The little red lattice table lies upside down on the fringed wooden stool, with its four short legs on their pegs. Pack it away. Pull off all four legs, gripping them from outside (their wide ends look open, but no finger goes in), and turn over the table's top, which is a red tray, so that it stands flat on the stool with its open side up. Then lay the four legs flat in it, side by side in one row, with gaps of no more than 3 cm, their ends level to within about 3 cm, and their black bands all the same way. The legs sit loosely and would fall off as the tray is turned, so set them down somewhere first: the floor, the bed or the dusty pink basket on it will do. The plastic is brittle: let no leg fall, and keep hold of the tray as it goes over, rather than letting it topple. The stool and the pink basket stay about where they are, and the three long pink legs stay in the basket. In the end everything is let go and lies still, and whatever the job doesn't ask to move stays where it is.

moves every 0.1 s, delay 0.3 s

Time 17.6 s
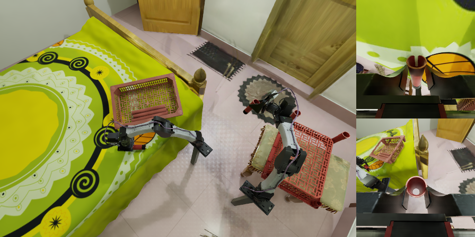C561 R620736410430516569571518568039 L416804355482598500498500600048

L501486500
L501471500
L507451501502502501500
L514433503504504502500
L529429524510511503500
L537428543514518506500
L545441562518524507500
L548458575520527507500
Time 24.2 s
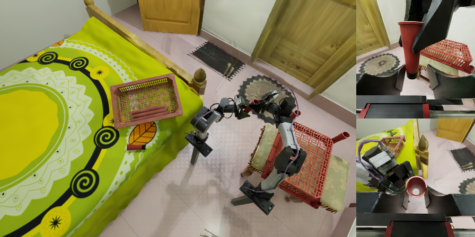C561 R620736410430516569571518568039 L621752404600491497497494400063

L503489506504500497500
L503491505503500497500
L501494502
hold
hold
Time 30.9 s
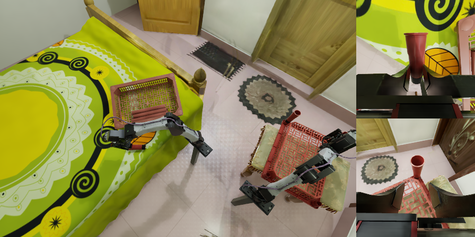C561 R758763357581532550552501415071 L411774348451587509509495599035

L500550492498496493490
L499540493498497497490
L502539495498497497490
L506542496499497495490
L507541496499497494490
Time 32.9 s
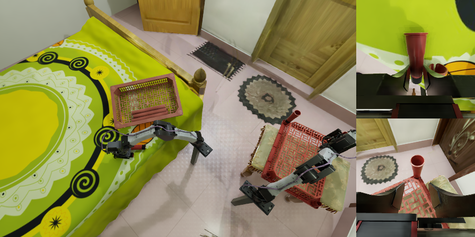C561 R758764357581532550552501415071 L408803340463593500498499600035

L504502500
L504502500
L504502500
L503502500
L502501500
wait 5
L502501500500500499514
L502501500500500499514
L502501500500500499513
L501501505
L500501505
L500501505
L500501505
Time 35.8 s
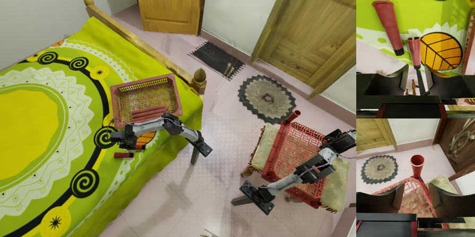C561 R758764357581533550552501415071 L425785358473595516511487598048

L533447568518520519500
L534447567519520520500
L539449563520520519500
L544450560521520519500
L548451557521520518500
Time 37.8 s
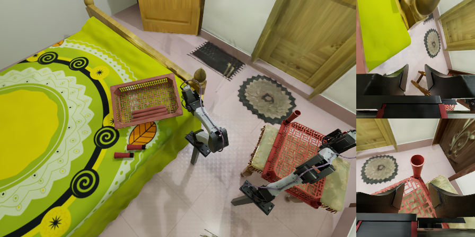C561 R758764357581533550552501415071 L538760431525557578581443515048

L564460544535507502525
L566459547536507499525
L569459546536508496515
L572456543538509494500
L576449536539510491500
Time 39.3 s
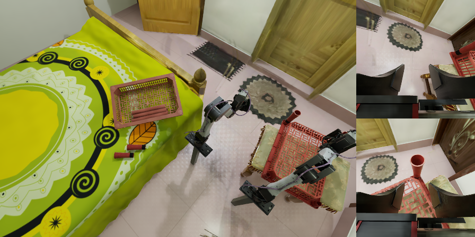C561 R758764357581533550552501415071 L634779437575527560566467433073

L580440468529516483500
L576442463528517483500
L574444459527517483500
L565446459524516484500
L559446459522515484500
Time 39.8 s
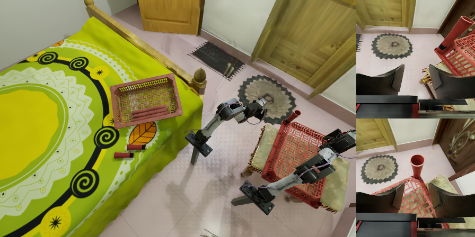C561 R758764357581533550552501415071 L661782424588516545547480414073

L545445467518511483500
L536446475514507483500
L523448487511504484500
L516447496510502484500
L511446502509501484500
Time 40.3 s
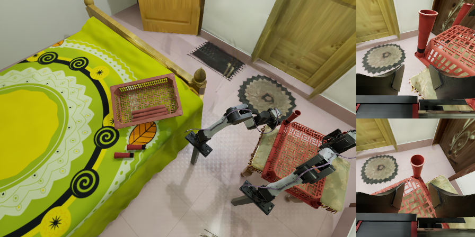C561 R758764357581533550552501415071 L685783405596509527527495404073

L510446502508501484500
L510446502507501484500
L510446502507501484500
L509449502507501485500
L506456501506500486500
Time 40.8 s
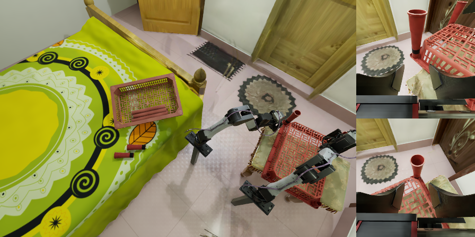C561 R758764357581533550552501415071 L687783402597508524524498403073

L503464500504500488500
L501471500503500491500
L500477501502500493500
L500482500501500495500
L500487500500500497500
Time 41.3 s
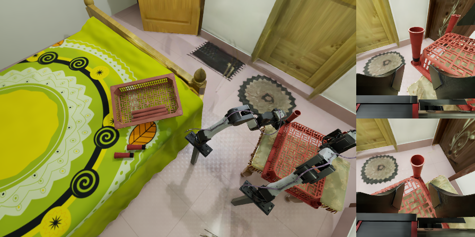C561 R758764357581533550552501415071 L690775402597498524524500403073

L500493499
hold
L500503500
L500504500
L500504500
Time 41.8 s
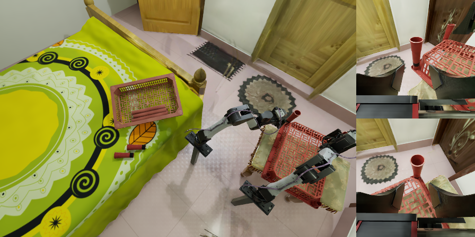C561 R758764357581533550552501415071 L690769402597492524524501403073

L500504500
L500504500
L500504500
L500503500
L500503500
L500503500
L500503500
R509502505 L510502503500500500500
R518503511 L520500506501500498500
R525507515 L528500507501500497500
R525518515498501502500 L530517508500500499500
R522527513497501505500 L529534508499500503500
R520527512496501505500 L528539507499500505500
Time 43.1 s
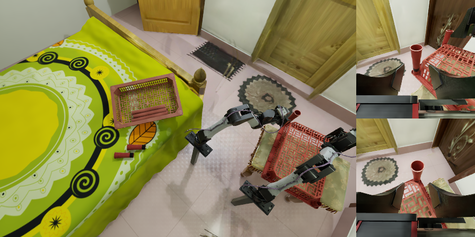C561 R761761358581530550552501415071 L693764403596488524524500403073

R520524511497501505500 L527535507499500505500
R519522510497500504500 L526530506499500503500
R516522508497501504500 L523530506499500504500
R512524507497500505500 L520534505499500505500
R506524503497500505500 L512538503498501506500
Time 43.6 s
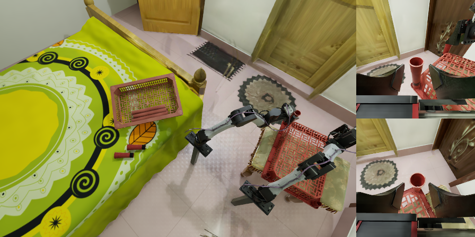C561 R772761365582528550552501415071 L706759406595479524524500403073

R503523501497500505500 L507539502498500507500
R500522500497500504500 L503539501498500507500
R500520501497500503500 L503537500498500506500
R501519500497500503500 L503536500498500506500
R501519500498500503500 L503536500498500506500
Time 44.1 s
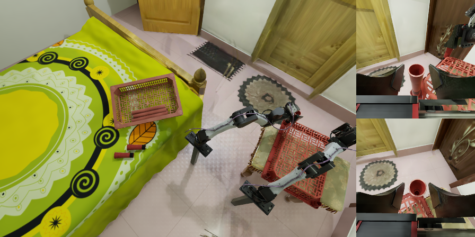C561 R776763367581529550552501415071 L711758408594477524524500403073

R501517500498500503500 L502532500499500505500
R500512500 L501520500499500503500
R499504500 L500506500
R500498500 L500498500
R500496500 L500496500
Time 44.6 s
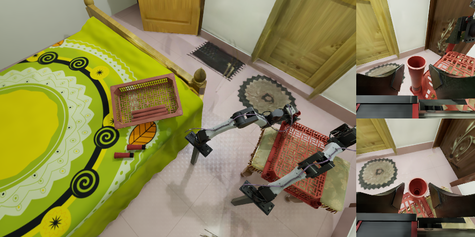C561 R776767367581532550552501415071 L711767408595482524524500403073

R500496500 L500497500
R500496500 L500497500
R500497500 L500497500
R500497500 L500496500
R500497500 L500497500
R500497500 L500497500
R500497500 L500497500
R500497500 L500497500
R500497500 L500497500
R500497500 L500497500
R500497500 L500497500
R500497500 L500497500
R500497500 L500497500
R500497500 L500497500
R500497500 L500497500500500500460
R500497500 L500497500500500500460
R500497500 L500497500500500500460
R500497500 L500497500500500500463
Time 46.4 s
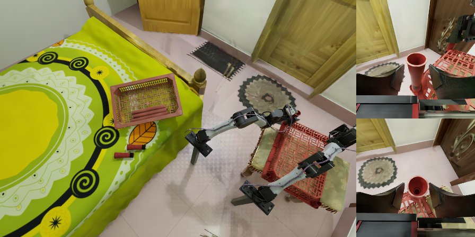C561 R776769367580533549552501415071 L711768408596483524524500403073

R500497500 L500498500500500500463
R500497500 L500498500500500500463
R500498500 L500482500
R500498500 L500467500
R500498500 L499450501
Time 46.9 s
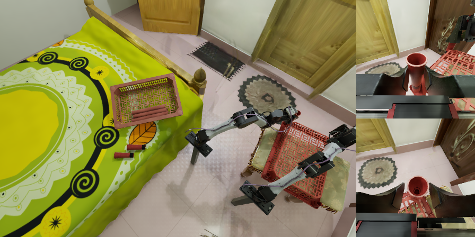C561 R776769367580533549552501415071 L711768408596483524524500403038

R500498500 L497434502
R500498500500500500460 L482431516497496496490
R500498500500500500460 L467439530493492496490
R500498500500500500460 L448465545488488498490
R500498500500500500461 L434492561484483500490
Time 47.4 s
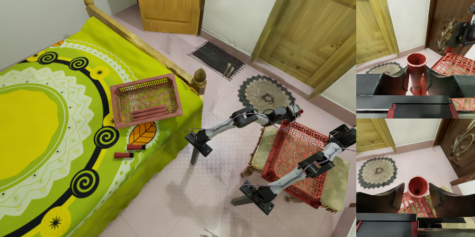C561 R776768367580533549552501415064 L712759408596484524524500403038

R500498500500500500461 L426508566482481501490
R500498500500500500461 L425510561482480499490
L423501552483481496490
L421491546484481494490
R500484500 L417487541484481493490
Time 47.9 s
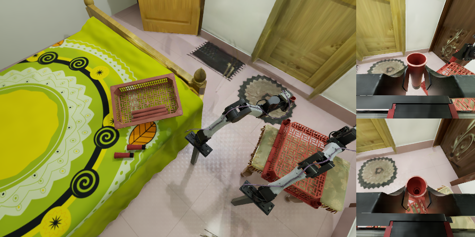C561 R776768367580533549552501415039 L692748426591488540539486409038

R500469500 L415488539484481493490
R500455500 L413496534483481495490
R498450500 L412504530482481496490
R484458503499495503490 L411510523481481498490
R472472507498491506490 L410513519481482498490
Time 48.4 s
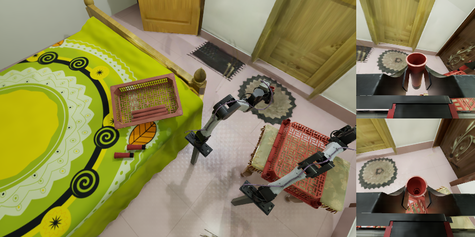C561 R776765367580533550552500415039 L665746443580493560555468423038

R454492512497485508490 L409513512480482499490
R441493518498480507490 L408515507480482499490
R429492523500476505490 L409518498479483499490
R426487528502474503490 L410521492479483499490
R427487527504473502490 L412525484478484500490
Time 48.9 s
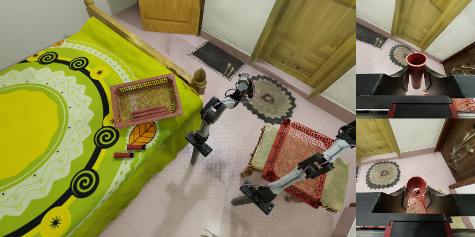C561 R771746368578531555557502418039 L627743456561504579570450449038

R429487524505473501490 L415527478477485500490
R429489520505473501490 L418529469476487500490
R428488517505473501490 L420532463475487499490
R426487514505473500490 L422535459474488499490
R425486512505473500490 L425538457473488499490
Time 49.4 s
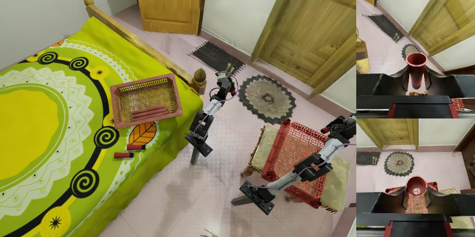C561 R747743376559535573576507436039 L593740456541515590576440475038

R424487509505473501490 L426541457472489498490
R424488506505473501490 L428539458472490497490
R424492505504473502490 L431533460474491496490
R424494506503473502490 L435524462477494496490
R423497508503472503490 L439522462479495495490
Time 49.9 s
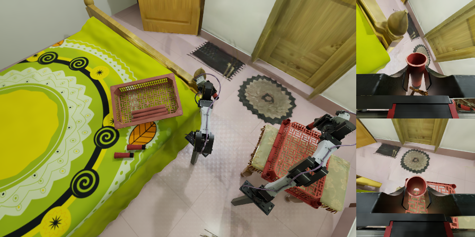C561 R718737380531531590593511464039 L552743445515536592576436513038

R422500509502472504490 L440523463479496494490
R422505511502473505490 L442525462479497494490
R423506513501473505490 L442525461480497493490
R425508516501473505490 L444525459481496493490
R428507519501474504490 L445522457483496494490
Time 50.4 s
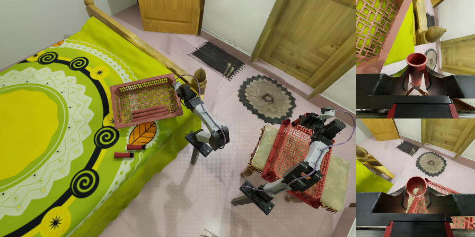C561 R690732384502526597599512495039 L516748434494558581564440547038

R429509521501474504490 L446523456483495494490
R431511524501474504490 L445525455483494493490
R434514527501475504490 L445527454482492493490
R437517531501475504490 L443528452481491493490
R438517531501475504490 L443530451481490493490
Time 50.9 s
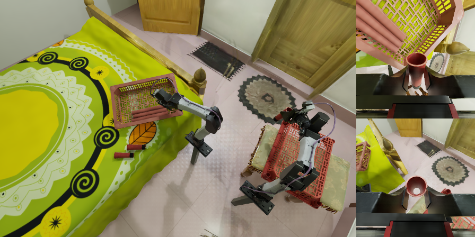C561 R665731392474523594596515523039 L487754422484573566552449569038

R437515529501475504490 L442532449480489493490
R438513524501476504490 L444533446480487492490
R440512521501478504490 L446533444480487491490
R452513515500484503490 L450532439480486491490
R462513512499489503490 L454533435480486490490
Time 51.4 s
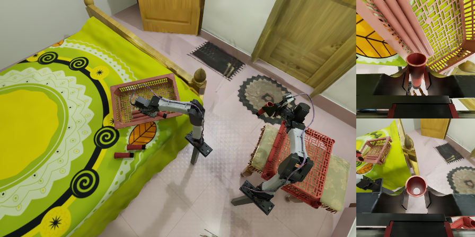C561 R640733403446519582584516552039 L457762407477584548536461585038

R478513508498494503490 L461534430480486489490
R489512507497496503490 L465535428480486488490
R496513506496498503490 L476545439481487487490
R497515505496498503490 L484554451482488487490
R497515505496498503490 L496561471486492486490
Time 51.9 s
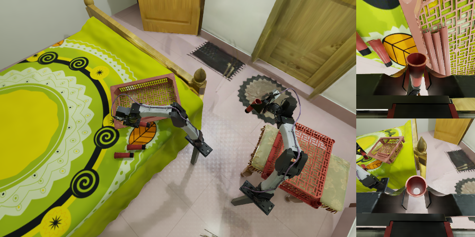C561 R621733409431515571573514567039 L425771385468592523513481597038

R497516505495498503490 L498561483490494488490
R497515504495498502490 L501554489493496491490
R497509502497498501490 L500546492495497495490
R497502499 L503539494496498496490
R497498498 L508539495497498494490
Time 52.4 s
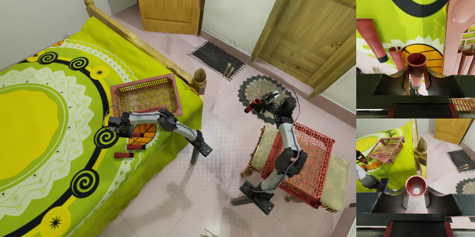C561 R621735410431515571572516567039 L415788372474596504500496600038

R498498498 L510538496497499493490
L511538496498499492490
L513534496498499492490
R500502498 L514529496498499492490
R500502498 L515525496498500492490
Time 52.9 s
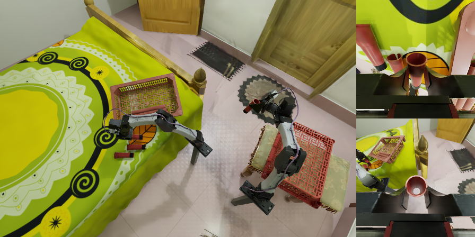C561 R620736410430515569571517568039 L412795371471596502499498600038

L515523496498500492490
L516523496498500491490
L515520497498500492490
L512514497498500494490
L509506498499500496490
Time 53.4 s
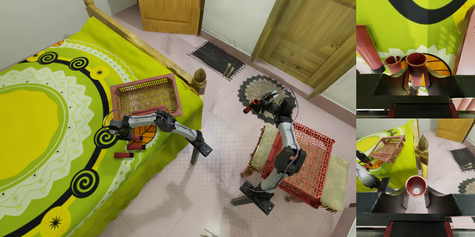C561 R620737410429516569571518568039 L412799371472596502498498600038

L504500499
L502499500
hold
hold
hold
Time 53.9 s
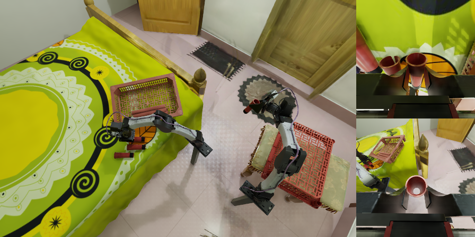C561 R620737410429516569571518568039 L414803370477597500498499600038

hold
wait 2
L498498500
L498498500
L498498500
L498498500
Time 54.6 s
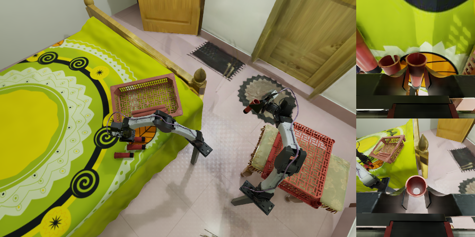C561 R620737410429516569571518568039 L415804370478598500498500600038

R500498500 L498498500
R500498500 L499498500
R500498500
R500498500
R500498500
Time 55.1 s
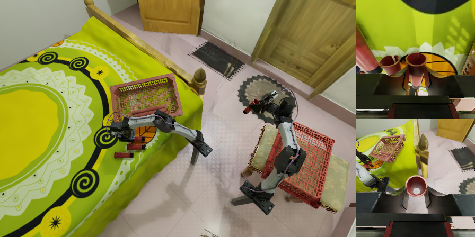C561 R620737410429516569571518568039 L415803370478597500498500600038

R500498500 L501500500500500500514
R500498500 L501500500500500500511
R500498500 L501500500500500500510
R500498500
hold
R500498500
L501486500
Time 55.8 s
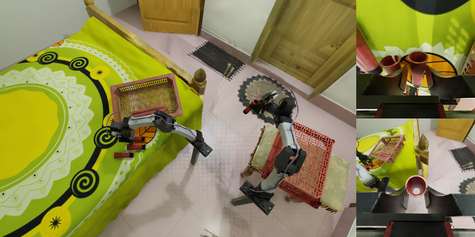C561 R620737410429516569571518568039 L415803370477597500498500600049

L501472500
L507452500501501502500
L512436501502502504500
L529430517506508507500
L539425533510514512500
L549437551514520514500
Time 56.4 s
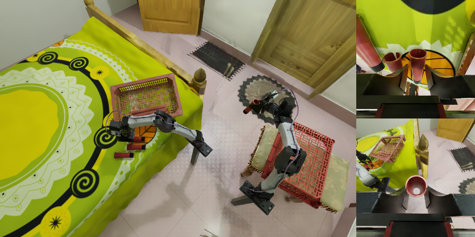C561 R620737410429516569571518568039 L416798370479598500498500600049

L547450565517525517500
L545463571518528518500
L545467569519529518500
L548465562521529519500
L550461558522529520500
